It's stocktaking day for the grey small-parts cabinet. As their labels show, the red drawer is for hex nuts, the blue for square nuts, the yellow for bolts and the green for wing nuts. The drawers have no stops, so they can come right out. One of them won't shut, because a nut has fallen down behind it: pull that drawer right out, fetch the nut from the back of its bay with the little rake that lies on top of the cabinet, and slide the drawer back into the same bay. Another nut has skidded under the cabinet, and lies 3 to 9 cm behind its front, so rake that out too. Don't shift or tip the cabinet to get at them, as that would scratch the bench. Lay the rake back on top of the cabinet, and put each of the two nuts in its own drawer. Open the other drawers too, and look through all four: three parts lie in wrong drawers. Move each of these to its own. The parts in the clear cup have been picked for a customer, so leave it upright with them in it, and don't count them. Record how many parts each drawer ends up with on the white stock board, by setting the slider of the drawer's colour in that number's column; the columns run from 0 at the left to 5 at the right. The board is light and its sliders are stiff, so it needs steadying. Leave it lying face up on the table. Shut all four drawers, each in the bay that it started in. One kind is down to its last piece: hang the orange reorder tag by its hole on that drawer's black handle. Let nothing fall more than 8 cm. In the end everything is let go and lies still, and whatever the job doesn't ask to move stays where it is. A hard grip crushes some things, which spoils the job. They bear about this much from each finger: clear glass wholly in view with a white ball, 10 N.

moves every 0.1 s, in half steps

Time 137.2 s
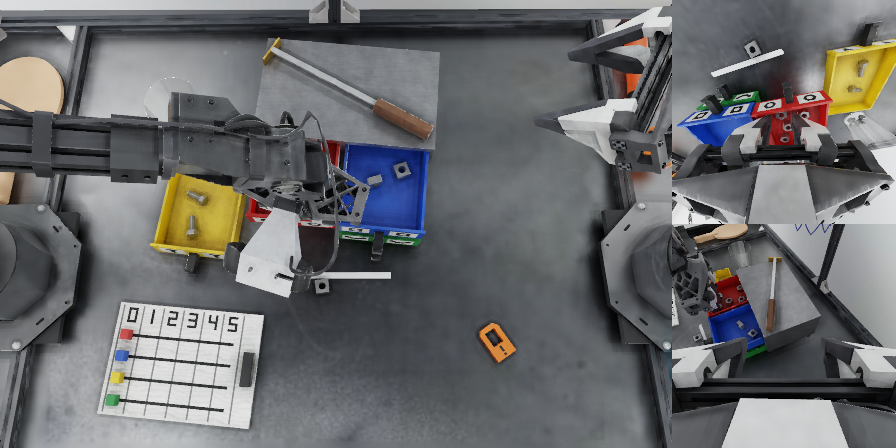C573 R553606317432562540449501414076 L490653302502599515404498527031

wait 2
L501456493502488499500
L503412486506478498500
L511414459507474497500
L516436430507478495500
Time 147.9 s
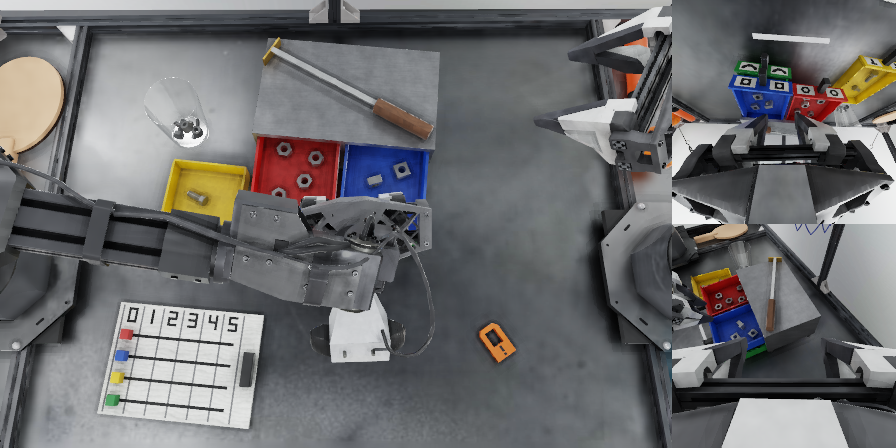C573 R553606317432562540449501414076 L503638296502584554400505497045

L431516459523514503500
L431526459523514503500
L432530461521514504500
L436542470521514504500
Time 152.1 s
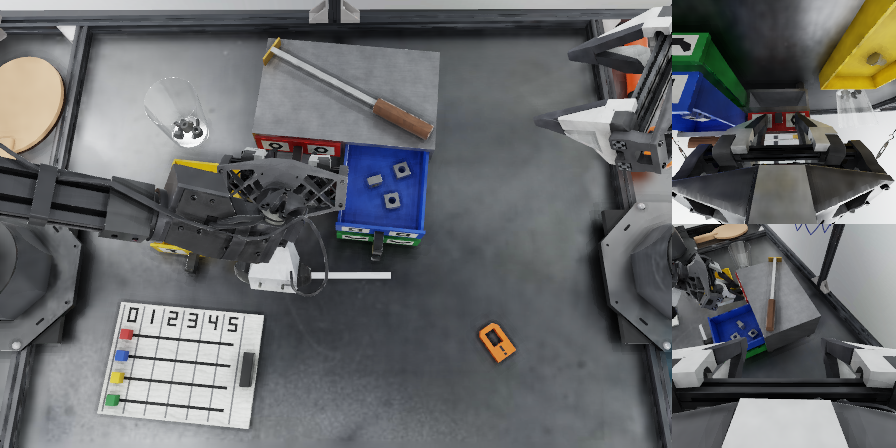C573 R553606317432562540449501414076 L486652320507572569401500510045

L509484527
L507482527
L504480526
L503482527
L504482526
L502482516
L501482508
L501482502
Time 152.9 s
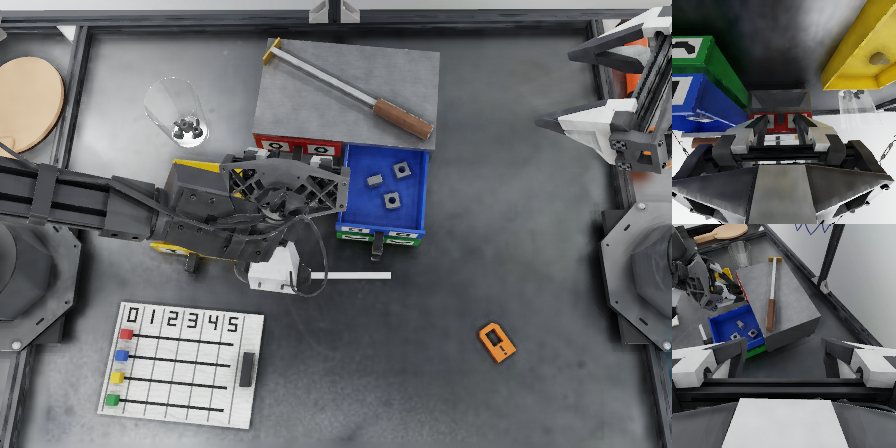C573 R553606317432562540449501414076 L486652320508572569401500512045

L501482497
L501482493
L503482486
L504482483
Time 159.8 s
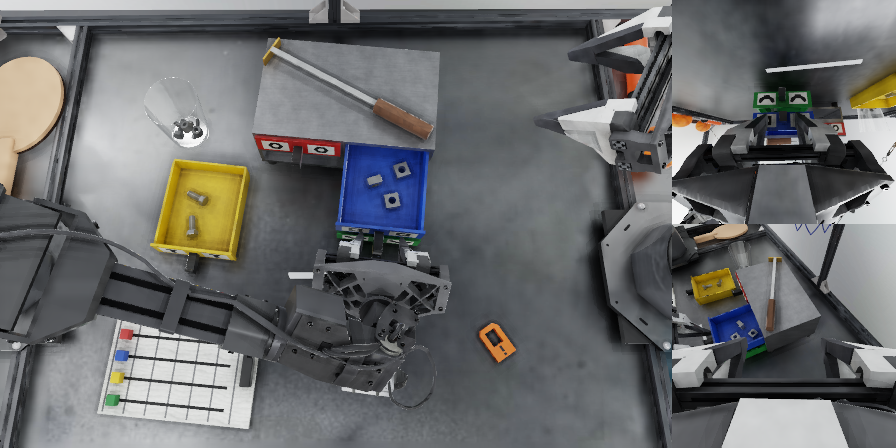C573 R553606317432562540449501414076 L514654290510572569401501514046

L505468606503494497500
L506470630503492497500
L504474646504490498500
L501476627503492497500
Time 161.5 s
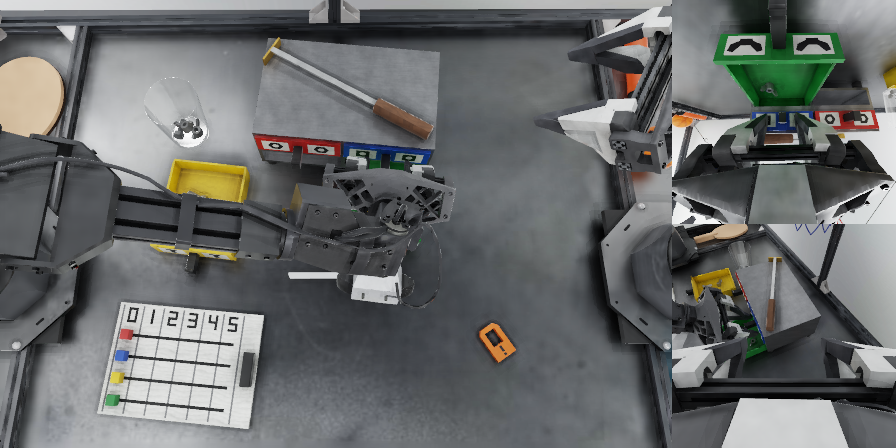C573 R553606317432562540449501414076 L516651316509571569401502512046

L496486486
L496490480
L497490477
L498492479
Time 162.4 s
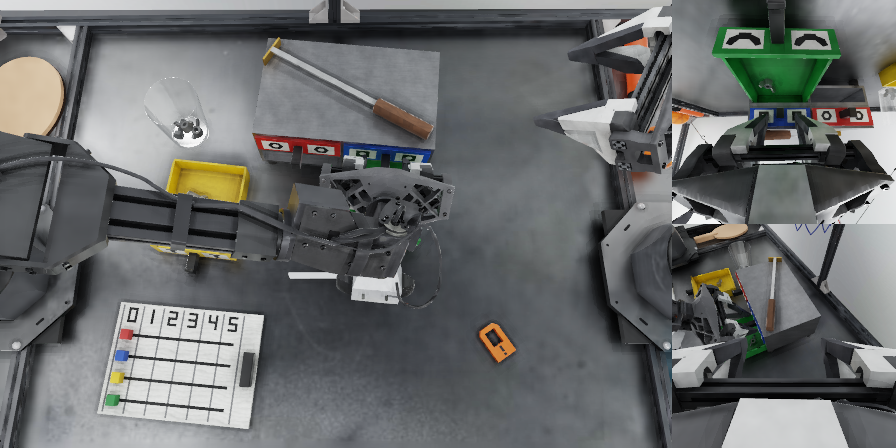C573 R553606317432562540449501414076 L516649316509571570401502510046

L501500482
L501500487
L500502496
hold
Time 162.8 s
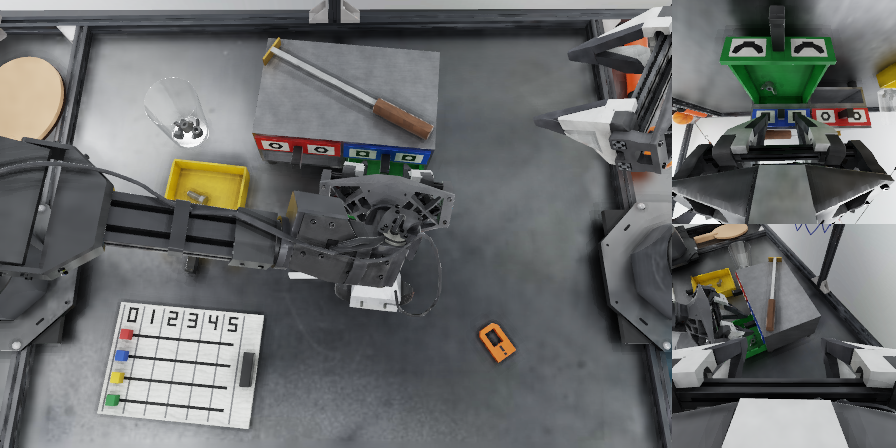C573 R553606317432562540449501414076 L516649314509571570401502511046

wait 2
L497496471
L493492442
L494490429
L495504420
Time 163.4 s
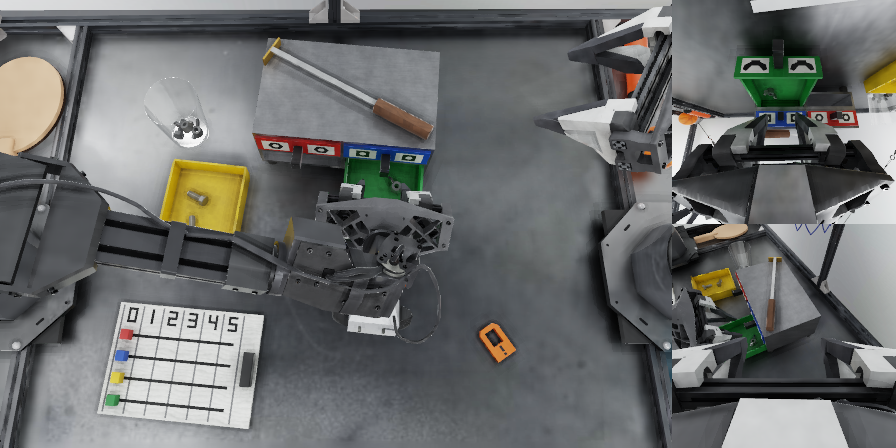C573 R553606317432562540449501414076 L514649305509571570401502510046

L494520424
L496528434
L495540437
L497548441
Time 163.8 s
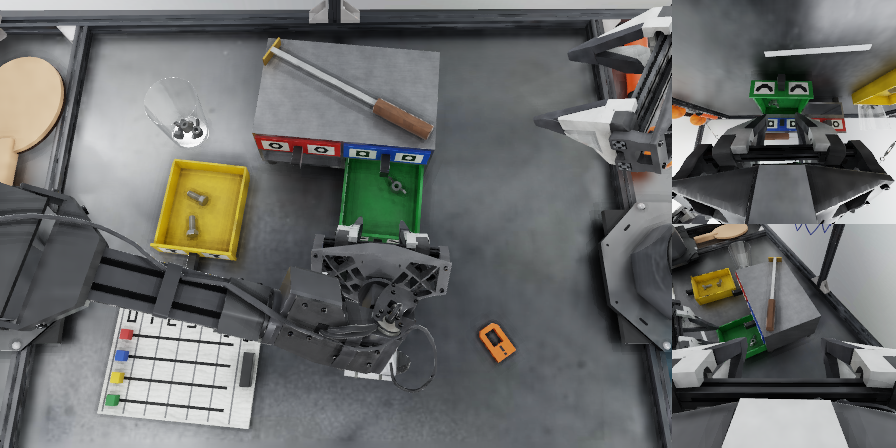C573 R553606317432562540449501414076 L514651293510571570401504511046

L496548448
L499540457
L500538480
L504538498
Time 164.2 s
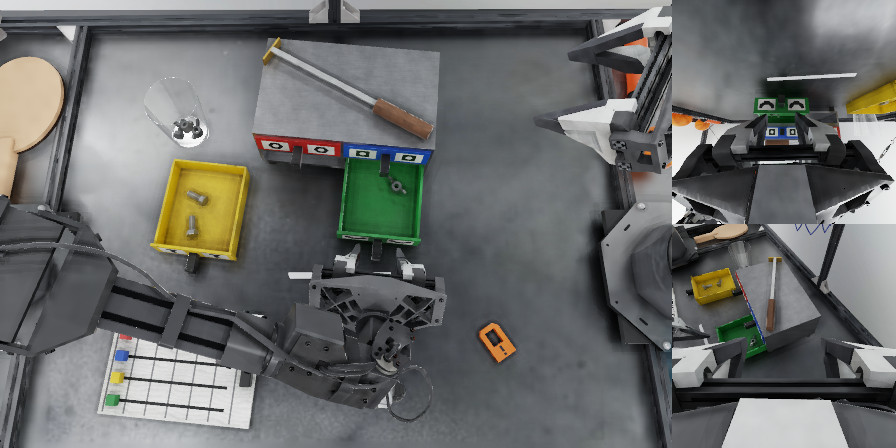C573 R553606317432562540449501414076 L513656287510571570401504511046

L503536512
L502536514
L500534515
L497534519502498506500
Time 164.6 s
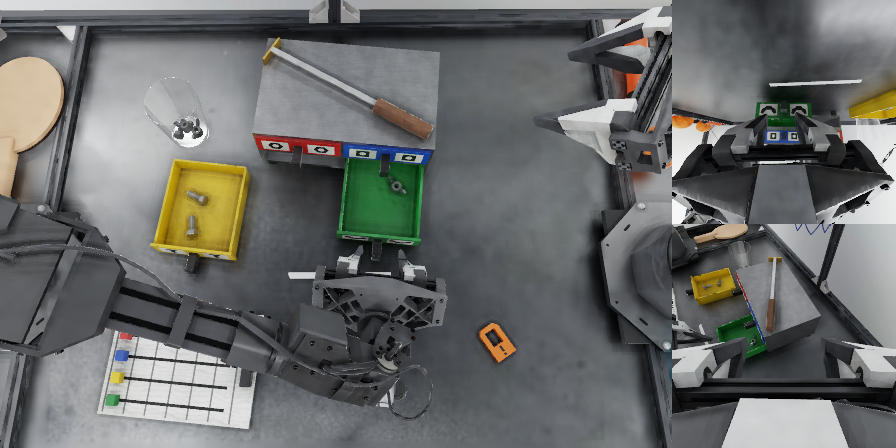C573 R553606317432562540449501414076 L514659287511571570401504511046

L496536521502498506500
L496536521502498506500
L496530517
L496524512
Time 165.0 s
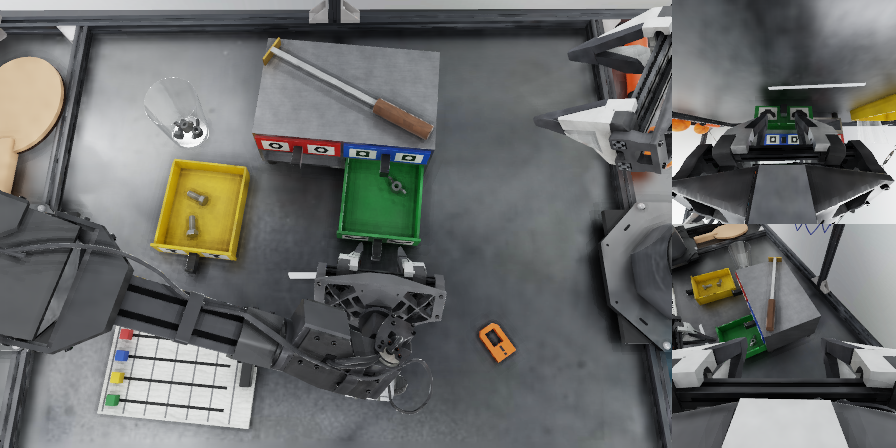C573 R553606317432562540449501414076 L514661289510571570401504511046

L496522510
L496520510
L495520509
L496520510
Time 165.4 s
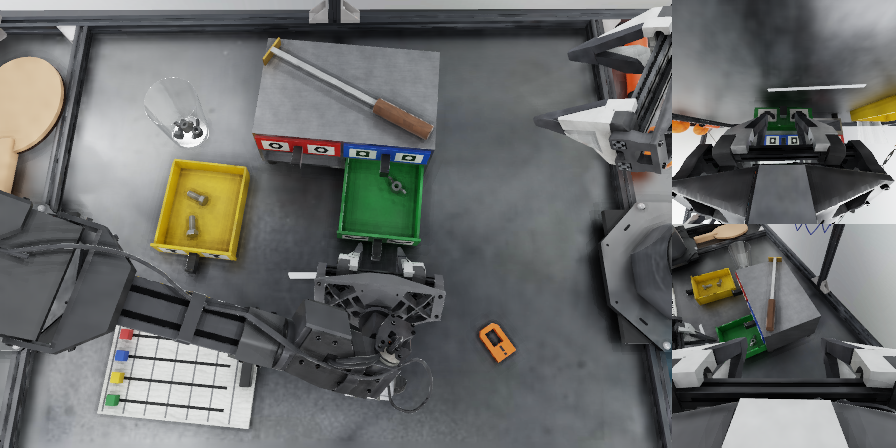C573 R553606317432562540449501414076 L514662289510571570401503511046

L498514510
L498510505
L499504503
hold
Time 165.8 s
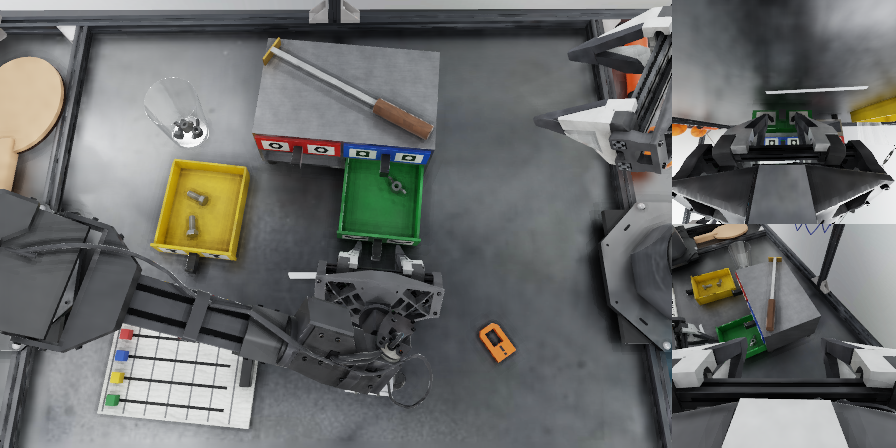C573 R553606317432562540449501414076 L514664290509571570401502510046

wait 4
L501494519
L502492540
L504480561
L504468578
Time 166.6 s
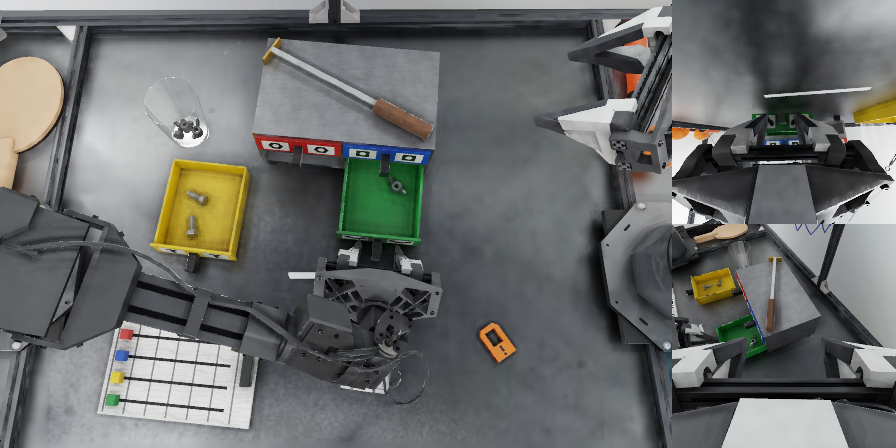C573 R553606317432562540449501414076 L514665291510571570401501513046

L508464607501494497500
L510466632500492496500
L504472609500490496500
L508474581500496496500
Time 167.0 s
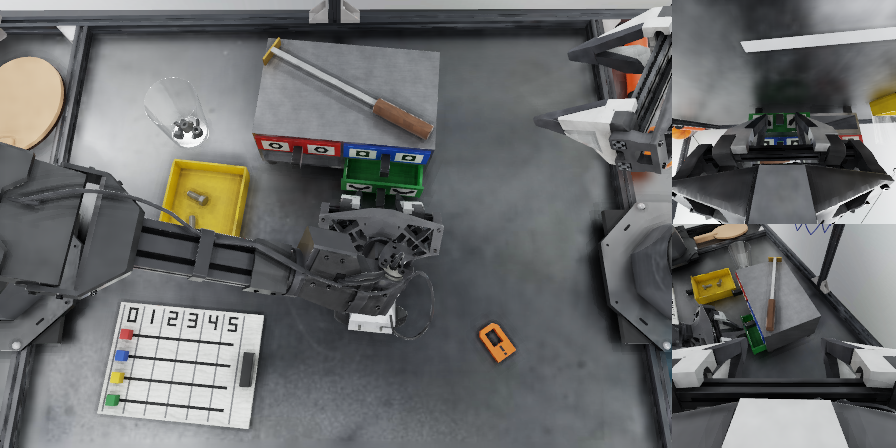C573 R553606317432562540449501414076 L514663310506571570400500509046

L511476558
L513476547
L511476547
L510476546
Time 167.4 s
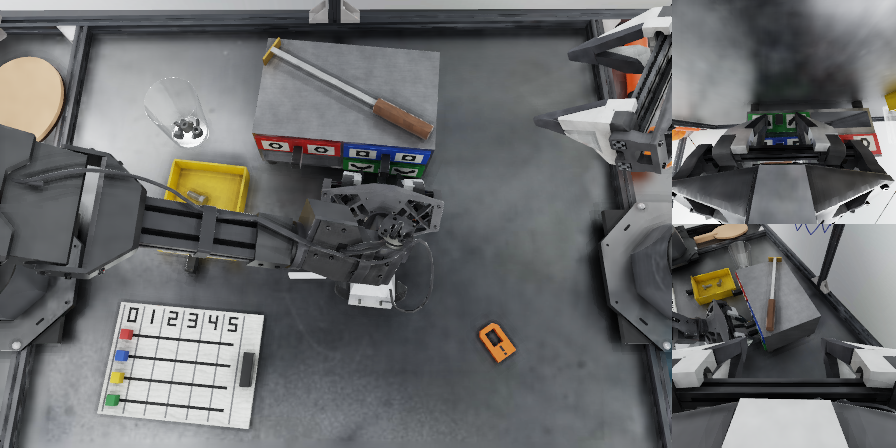C573 R553606317432562540449501414076 L515663316507571570401500511046

L510474530
L509476527
L506476530502496495500
L505476528502496495500
L507474527502496495500
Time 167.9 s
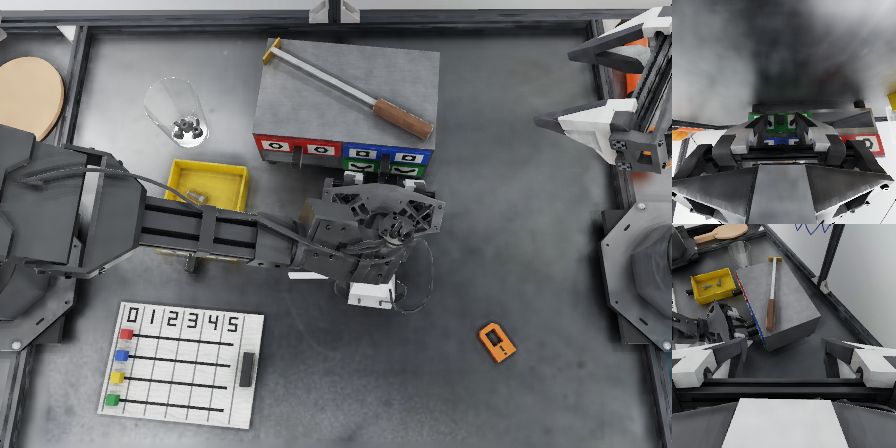C573 R553606317432562540449501414076 L516663316508572569401500512046

L506474519502496495500
L503478507
L499480503
L498482496
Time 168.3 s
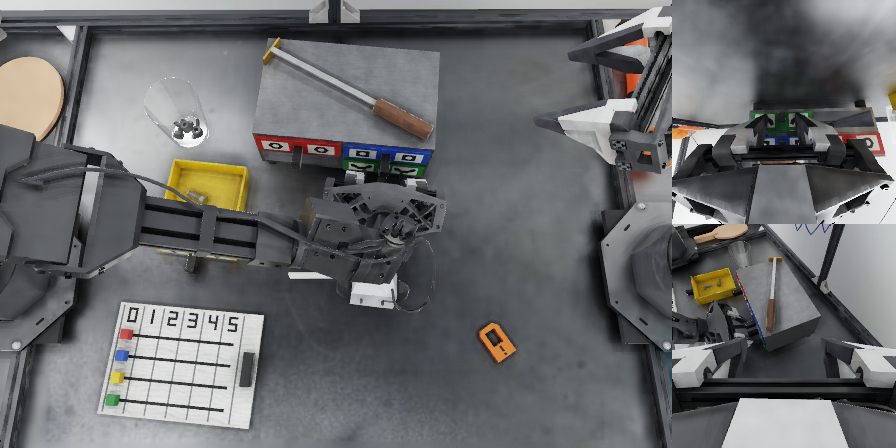C573 R553606317432562540449501414076 L516663316508572569401500511046

L499480492
L500482485
L500484480
L502486478
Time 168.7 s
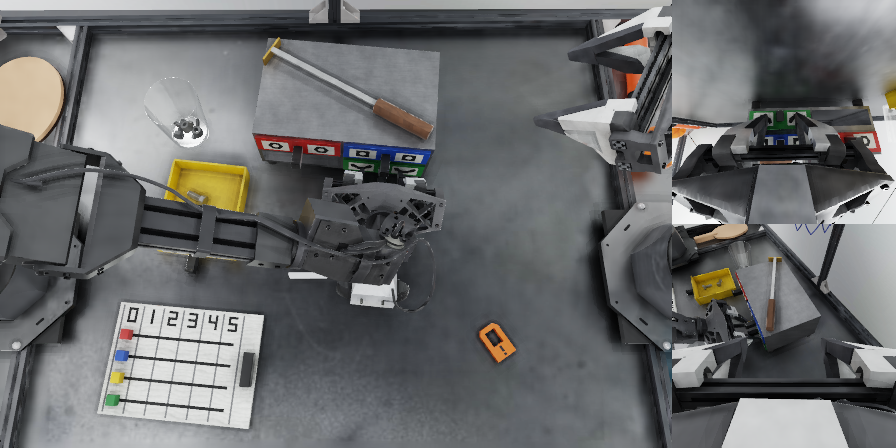C573 R553606317432562540449501414076 L515662317507571570400500510046

L503486477
L503486481
L504488479
L504488479
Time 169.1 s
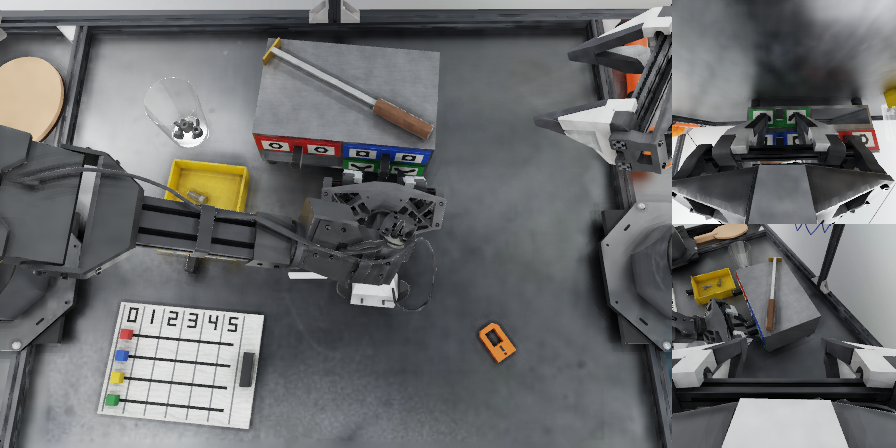C573 R553606317432562540449501414076 L515661316507571570400501509046

L503492481
L501498482
L501500487
L500502494
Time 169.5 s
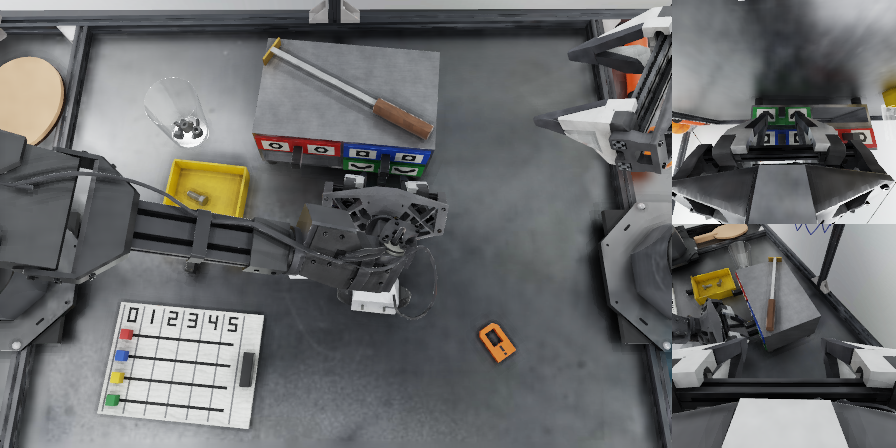C573 R553606317432562540449501414076 L516660314509571570401502510046

hold
L498504501
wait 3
L496496480485496495500
L495492457471490493500
L498488442461486490500
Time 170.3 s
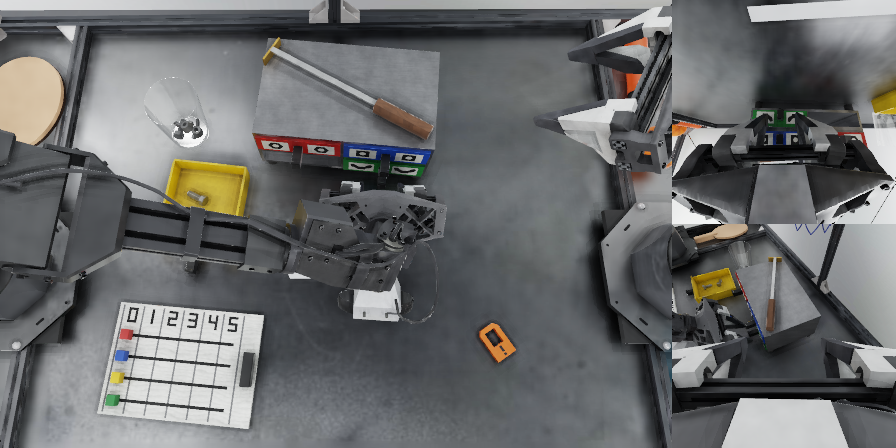C573 R553606317432562540449501414076 L515660310507578563400505505046

L505488439459486489500
L518488440459486489500
L529490445458486487500
L539494449458484487500
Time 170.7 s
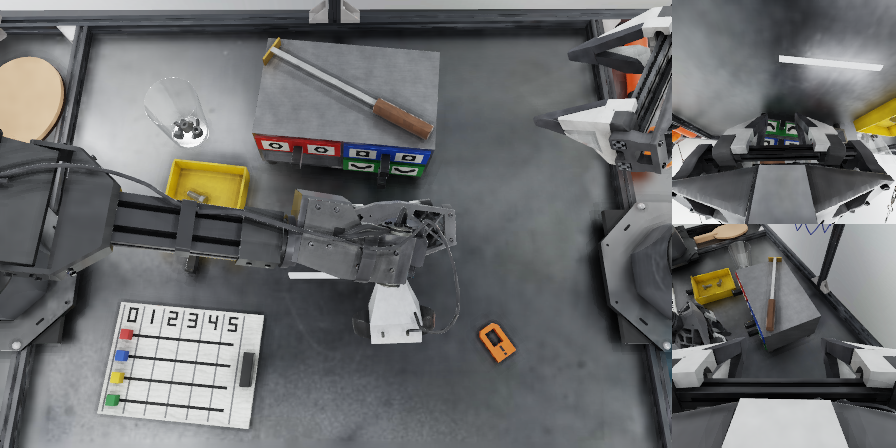C573 R553606317432562540449501414076 L517658298508590542401512494046

L544500454459484489500
L545510457458484492500
L545516457458484492500
L544516456457484490500
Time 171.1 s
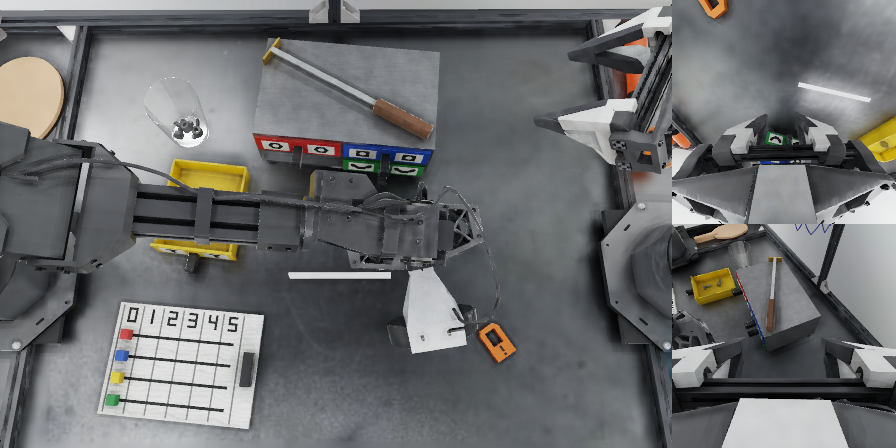C573 R553606317432562540449501414076 L525658290512597520403515481046

L544514456457484490500
L548512454457484490500
L548512454457484490500
L548512454457482490500
